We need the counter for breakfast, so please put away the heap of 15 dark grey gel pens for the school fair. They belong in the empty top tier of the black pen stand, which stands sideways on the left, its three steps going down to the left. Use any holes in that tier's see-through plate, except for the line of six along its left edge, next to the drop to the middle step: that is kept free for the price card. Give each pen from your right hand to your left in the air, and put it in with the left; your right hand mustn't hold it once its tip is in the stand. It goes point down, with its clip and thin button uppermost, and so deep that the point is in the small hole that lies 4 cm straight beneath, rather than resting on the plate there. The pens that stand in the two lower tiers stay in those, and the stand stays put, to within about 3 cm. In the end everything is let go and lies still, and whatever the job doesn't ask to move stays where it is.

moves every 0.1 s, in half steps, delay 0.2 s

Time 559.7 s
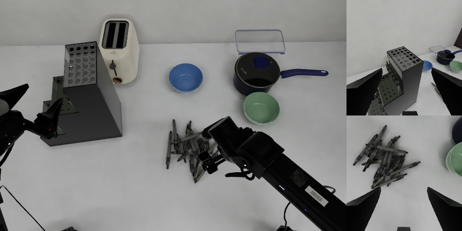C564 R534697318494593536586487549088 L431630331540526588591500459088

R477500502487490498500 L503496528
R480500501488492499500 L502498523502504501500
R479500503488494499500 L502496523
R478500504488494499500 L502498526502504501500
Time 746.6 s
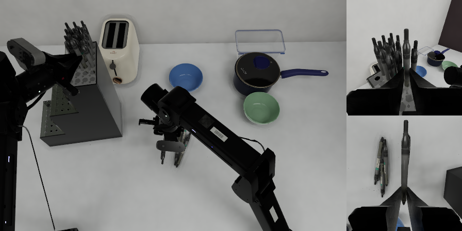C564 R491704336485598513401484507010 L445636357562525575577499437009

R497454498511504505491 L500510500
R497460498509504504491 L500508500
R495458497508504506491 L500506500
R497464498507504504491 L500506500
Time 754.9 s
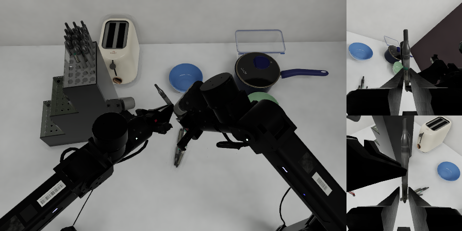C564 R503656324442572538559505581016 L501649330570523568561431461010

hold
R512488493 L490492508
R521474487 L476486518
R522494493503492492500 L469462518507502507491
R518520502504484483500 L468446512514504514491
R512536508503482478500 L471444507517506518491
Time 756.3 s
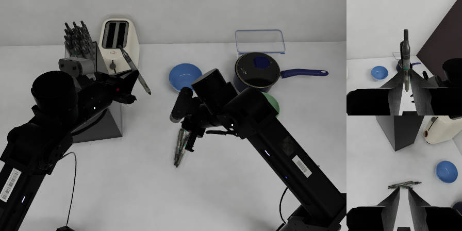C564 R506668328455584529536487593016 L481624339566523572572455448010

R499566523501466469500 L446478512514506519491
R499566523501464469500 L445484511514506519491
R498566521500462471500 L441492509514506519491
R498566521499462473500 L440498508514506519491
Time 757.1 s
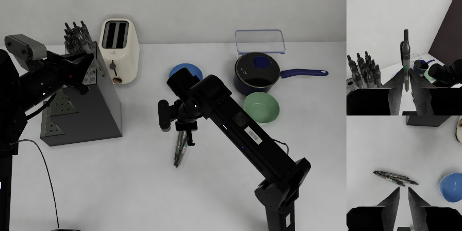C564 R503694338478597513485483597016 L456618344562524574578483440010

R501568510491460474500 L443520510514506519491
R503568507490462476500 L445520514512506518491
R504546498491474484500 L468516508508506510491
R505536496492476487500 L484514513504506505491
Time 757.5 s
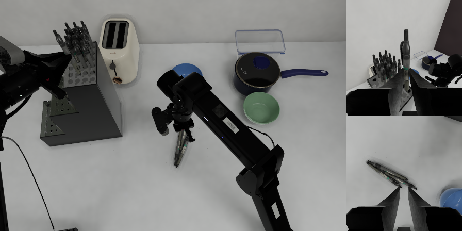C564 R502707342490599505461491592016 L443621347561524576578497438010

R502534497492476487500 L490512522
R503542495488478485500 L489510527
R504534491490484486500 L491510521
R507516490493472493500 L502506516
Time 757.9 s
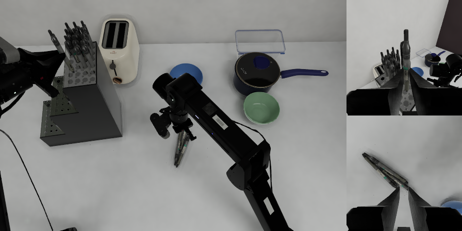C564 R502714343496600501448497586016 L440624351562525575577499437010

R504504491495462497500 L510502514
R503502492497460498500 L510504514
R506504492497462498500 L507506514
R506504492497464498500 L506506516
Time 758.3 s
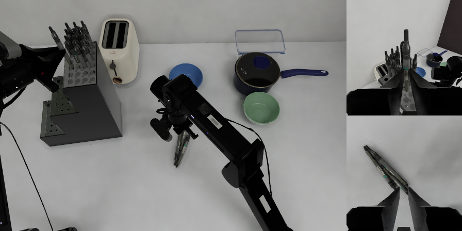C564 R502715343498600500433499574016 L440625354562525575577500436010

R503500492497464498500 L506506516
R502500494497466498500 L507506514
R503502492497432498500 L504504508
R507506490497396498500 L502502504
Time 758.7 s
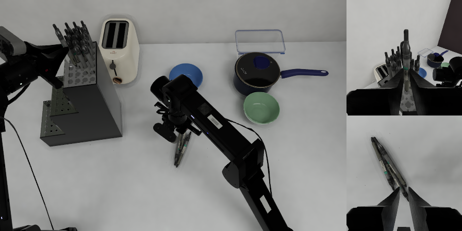C564 R502715343498600500419498558016 L441626357562525575577500436010

R506506492497422498500
R502500494497462498500
R504500493497490498500
R507504490495496497500
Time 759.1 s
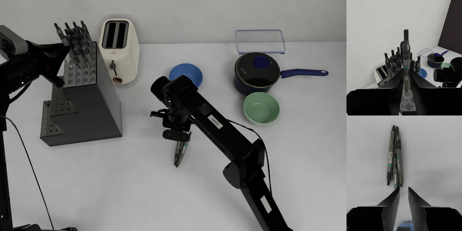C564 R501715343498600500402498518016 L441626357562524575577500436010

R507506490495498497500
R506504492
R506502492
R504500493
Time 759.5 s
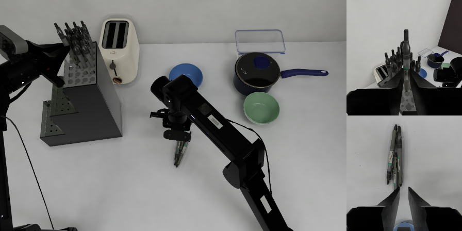C564 R502716342498600499401499516016 L441626357562524575577500436010

R502500497
hold
hold
hold
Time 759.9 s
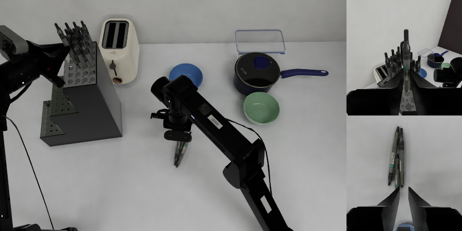C564 R502716342500600498401500516016 L441626357562524575577500436010

R501530498497500501500 L498510499
R504560501494498501500 L497522498
R501552506 L495518497
R497536508 L498510496
R495530504 L499508497
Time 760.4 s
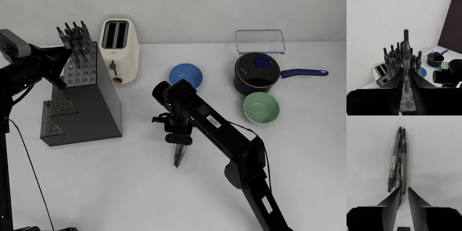C564 R504724341500600494401501515016 L441630357562525574577498436010

R495528504 L499506497
R495522504 L498506499
R498516503 L498508503
R498512503 L497508505
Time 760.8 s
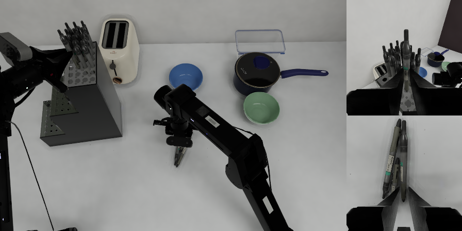C564 R503729341500600495401500515015 L441630357562524575577500436010

R498508503 L494508501
R498508503 L492508494
R498510503500500500484 L496508492
R498508503500500500484 L501508491
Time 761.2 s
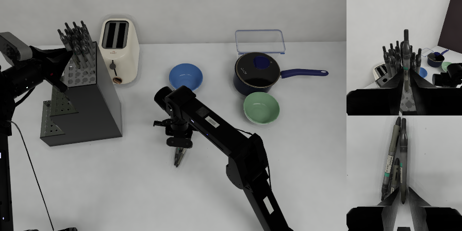C564 R503730341499600495401500515015 L441630357563523575577500436010

R498508503500500500490 L502506497
R499508502500500500491 L496502502
R499492502500500500491 L498502503
R499478502 L502502501
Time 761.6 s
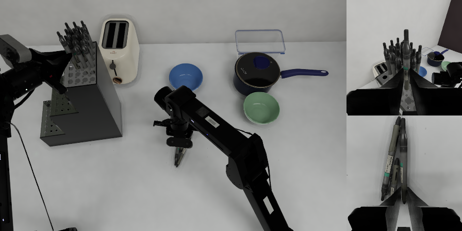C564 R503730341499600495401500515010 L440631356562524574577499436010

R498450499505502503491 L503510499
R499424494508502506491 L503518499
R496428495508500506491 L500516500
R488428489512500508491 L500514500
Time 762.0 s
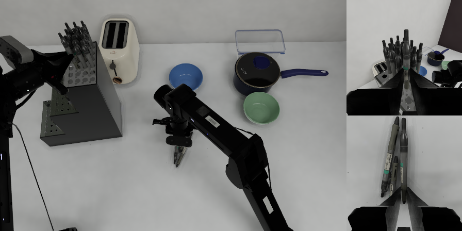C564 R503724342497600498401497515010 L441634357562525574577499436010

R483428486513502509491 L500514500
R477416484517502511491 L500516500
R483438489514502507491 L500510500
R485438490513502506491 L501506498
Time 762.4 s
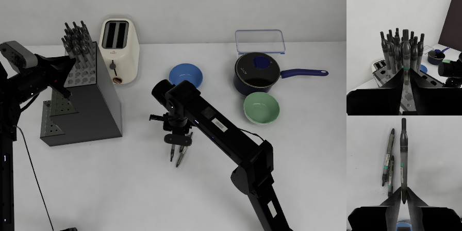C564 R499712340490599506402490514010 L441638357562525574577499436010

R481430489516502508491 L501506498
R478424486517502511491 L500508500
R483436486513502509491 L500506500
R488448492510504507491
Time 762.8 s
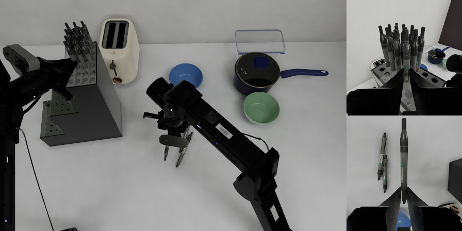C564 R495703338486598513402484513010 L441639357562525574577499436010

R491454492509504504491
R491458492509502504491
R494464491509502504491
R496466495507502504491
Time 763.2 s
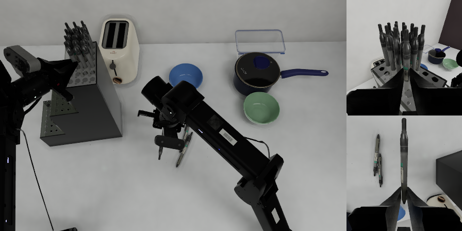C564 R491694337481596519403479512010 L441640357562524575577499436010

R497468498507502504491
R498474496505502503491
R499476494506502502491
R497474493506502502491
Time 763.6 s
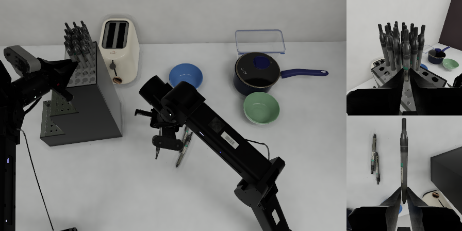C564 R490690336479595522404476512010 L441640357562524575577499436010

R499474494505502503491
R502480497
R503484499
R503484499
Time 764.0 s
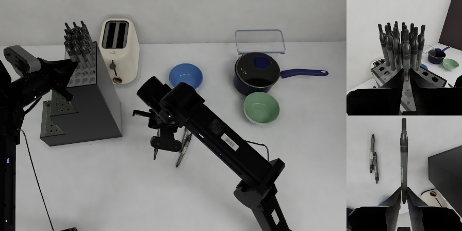C564 R489689335478595523404475511010 L441640357562524575577499436010

R504486498
R504490498
R504490498
R504492498
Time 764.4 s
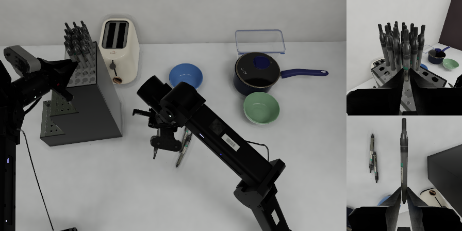C564 R489688336478595524404475511010 L441640357562524575577499436010

R503492499
R500496500
hold
hold
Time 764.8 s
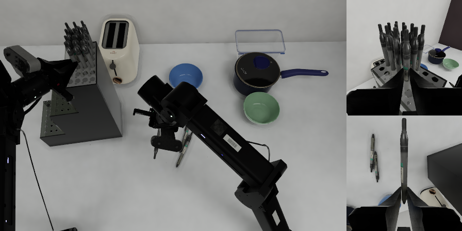C564 R489687335478594525404474512010 L441640357562524575577499436010

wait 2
R500490500498516506491 L500500500499500502514
R501480498496530514491 L500500500499500502509
R502474497494538520491 L500500500498500499505
R504470498493540524491
R502470497492540526491 L494494491
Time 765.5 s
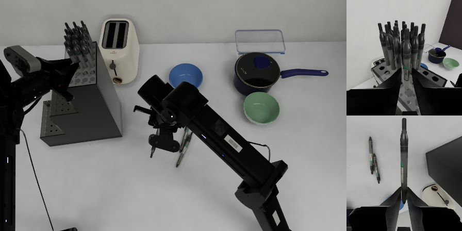C564 R489685335477594526407471523010 L441640357562525575577499436018

R502472497491540525491 L486492481
R503472495491540525491 L482480466500502500508
R506474494489538527491 L478470457500502500508
R506474494489538527491 L497470447500502500505
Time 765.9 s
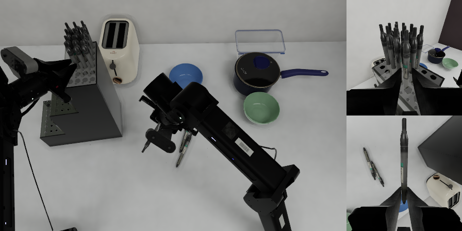C564 R491680334471591529421461546010 L439639355562525575577499436019

R506474494489538527491 L516476441
R507476493487538527491 L532484442494502494500
R508474491487538527491 L540492447487500487500
R508474491488538528491 L544500455483498482500
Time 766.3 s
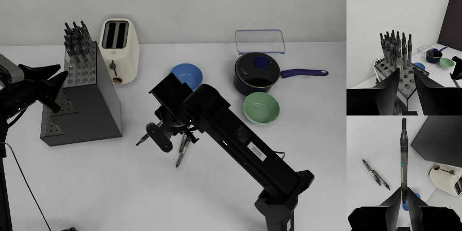C564 R493675332465589531443454568010 L439632343562524575577500436025

R508476491488538528491 L547506459480496479500
R509476494486538529491 L549508463482496481500
R510476492486536529491 L552508465483494479500
R509476489486536529491 L552508470483494479500
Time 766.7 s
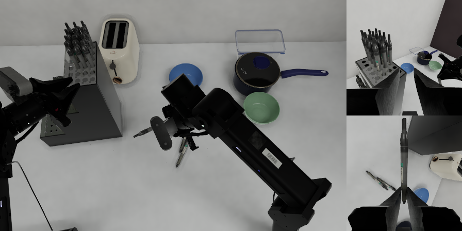C564 R496671330460586533468454583010 L449632334564524573576485437025

R509476489486536529491 L551504471485494480500
R510476492484536530491 L552506472483494482500
R512476493484536530491 L552508472483494482500
R510474492484534530491 L552510477485494480500
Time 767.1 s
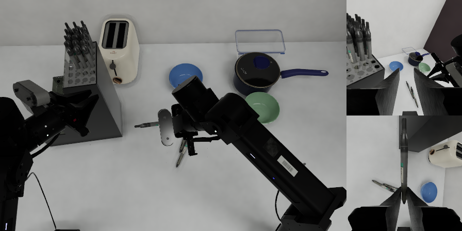C564 R499668328456583534495459591010 L461634328566524571575470441025

R508474491484534530491 L552510480485492480500
R508474491483534529491 L553512482485492480500
R510474492483534529491 L553512485485492480500
R510474492482532531491 L552516491485492480500
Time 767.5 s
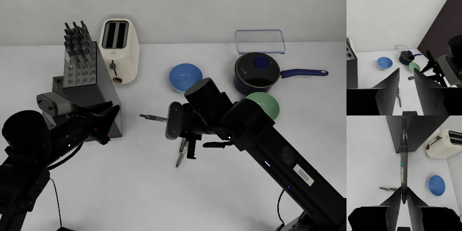C564 R502665325451579536521470593010 L472637323568524569571455445025

R509472494482532531491 L552516494486492481500
R503478499490520522491 L531508501492494487500
R500478500492518519491 L527508506492494487500
R500478500489518519491 L530510506492496487500
